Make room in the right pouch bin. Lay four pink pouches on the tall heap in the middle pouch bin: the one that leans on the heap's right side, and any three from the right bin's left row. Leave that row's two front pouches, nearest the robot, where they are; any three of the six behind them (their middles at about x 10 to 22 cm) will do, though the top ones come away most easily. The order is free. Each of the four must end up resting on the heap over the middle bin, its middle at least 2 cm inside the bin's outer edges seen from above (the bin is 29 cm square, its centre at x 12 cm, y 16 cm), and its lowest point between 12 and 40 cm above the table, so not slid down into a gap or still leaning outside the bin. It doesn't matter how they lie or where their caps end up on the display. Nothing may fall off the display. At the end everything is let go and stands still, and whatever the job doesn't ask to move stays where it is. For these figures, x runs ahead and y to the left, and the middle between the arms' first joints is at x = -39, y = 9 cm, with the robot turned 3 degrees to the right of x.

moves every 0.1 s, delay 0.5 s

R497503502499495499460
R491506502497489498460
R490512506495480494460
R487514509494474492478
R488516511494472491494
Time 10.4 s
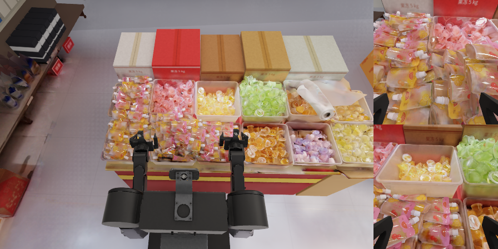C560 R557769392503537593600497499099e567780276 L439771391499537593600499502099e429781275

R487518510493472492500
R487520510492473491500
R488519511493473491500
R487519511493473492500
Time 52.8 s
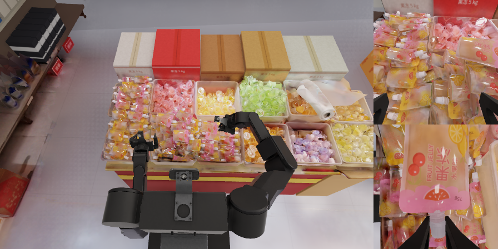C560 R541779403449585515511489599016e605731335 L439771391499537593600499502099e429781275

R456499502505499505490
R438501501506499507490
R427503496505497508490
R430505495505497507490
R442506498505499507490
R448507497505499507490
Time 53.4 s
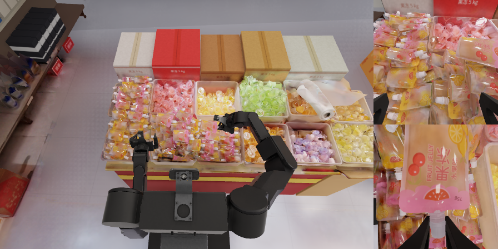C560 R537777407449583522516484597016e603732336 L439771391499537593600499502099e429781275

R464517495502499504490
R474523493
R486524495
R492525495
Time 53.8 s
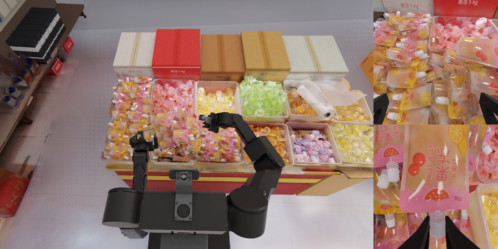C560 R516777409442577528517477596016e595739339 L439771391499537593600499502099e429781275

R494523493
R493520493
R492515494
R491512494
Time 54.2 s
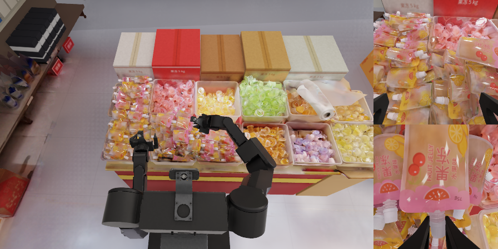C560 R505779410438571532517473595016e588743340 L439771391499537593600499502099e429781275

R492512494
R492512494
R492512494
R492511494
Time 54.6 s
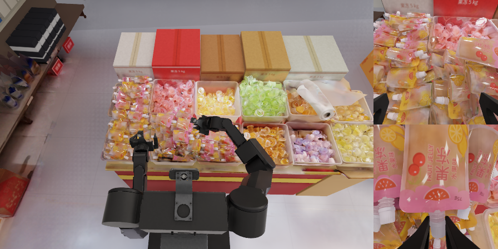C560 R505783410438572532518473595016e587744340 L439771391499537593600499502099e429781275

R494508494
R498505497
R498503498
R498502499
R499502499
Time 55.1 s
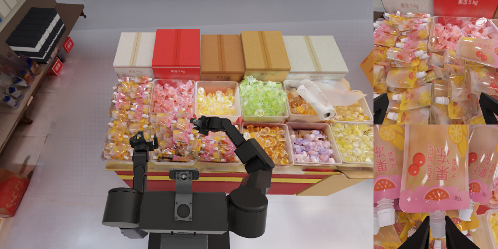C560 R504784409438572531518474595016e587745340 L439771391499537593600499502099e429781275

R499502499
hold
hold
R500501499500500500515
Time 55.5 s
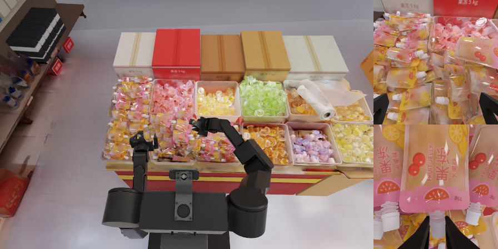C560 R503786409438572531517475595016e586746340 L439771391499537593600499502099e429781275

R500500499500500500515
R500500499500500500513
R501498500
R506489499
R511481497
R524468493
R541460493
R548466496503502499500
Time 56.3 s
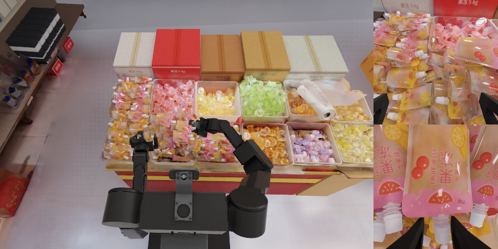C560 R503786408438573530517475595029e586746339 L439771391499537593600499502099e429781275

R540475496
R526483496
R521487497
R514492499
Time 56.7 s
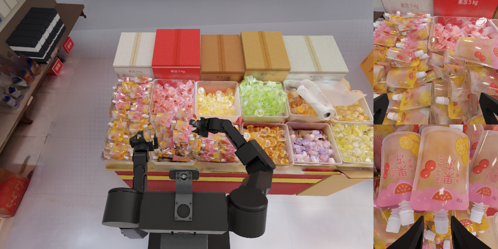C560 R506780405438573528516477596029e589745338 L439771391499537593600499502099e429781275

R510494500
R508496500
R508496500
R508495501
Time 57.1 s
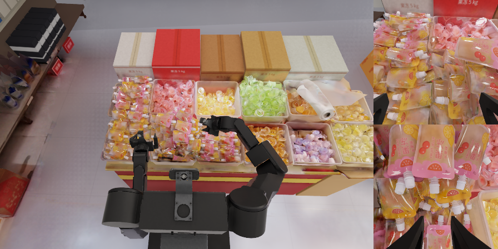C560 R518773402438573530517475595029e599741334 L439771391499537593600499502099e429781275

R508495501
R506496501
R503498501
hold
hold
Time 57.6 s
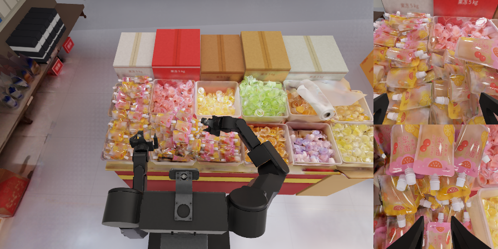C560 R519772402438573530517475595029e600740333 L439771391499537593600499502099e429781275

hold
hold
hold
hold
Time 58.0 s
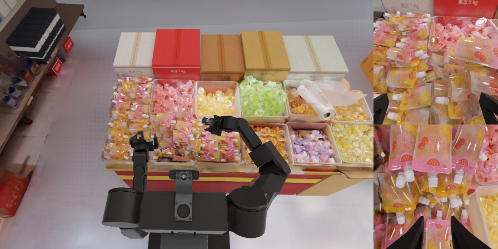C560 R520771402439573531517474595029e601740332 L439771391499537593600499502099e429781275

hold
hold
hold
hold
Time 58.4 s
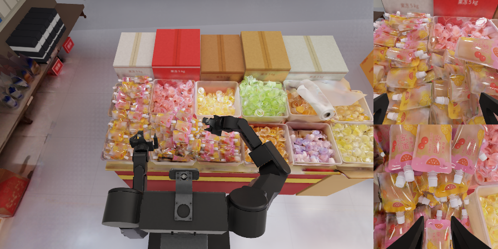C560 R521771402439573531517474595029e601740332 L439771391499537593600499502099e429781275

hold
hold
hold
hold
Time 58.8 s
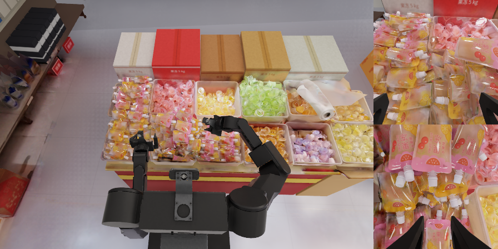C560 R521771402439573531517474595029e601740332 L439771391499537593600499502099e429781275

done
